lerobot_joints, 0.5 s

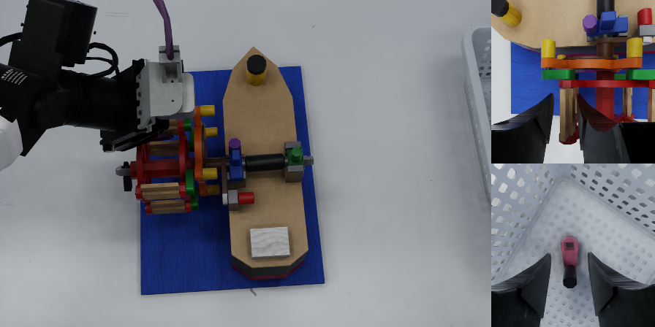R joints -26 111 74 -29 -41 -54, 416 -407 52, 57 46 -69, 62 -79 -1, 42. L joints -18 92 71 -37 41 59, 336 101 153, 18 -75 -63, -98 -8 -18, 24. Camera 4 4 860, 37 0 -93, 2 -100 1
{"right_j1.pos": -25.9, "right_j2.pos": 110.8, "right_j3.pos": 74.2, "right_j4.pos": -29.1, "right_j5.pos": -41.1, "right_j6.pos": -54.5, "right_grip.pos": 50, "left_j1.pos": -18.1, "left_j2.pos": 91.9, "left_j3.pos": 71.1, "left_j4.pos": -36.7, "left_j5.pos": 41.1, "left_j6.pos": 59.4, "left_grip.pos": 29}

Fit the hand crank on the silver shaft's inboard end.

{"right_j1.pos": -25.5, "right_j2.pos": 111.7, "right_j3.pos": 73.2, "right_j4.pos": -27.0, "right_j5.pos": -40.8, "right_j6.pos": -54.0, "right_grip.pos": 51, "left_j1.pos": -18.1, "left_j2.pos": 91.9, "left_j3.pos": 71.1, "left_j4.pos": -36.7, "left_j5.pos": 41.1, "left_j6.pos": 59.4, "left_grip.pos": 28}
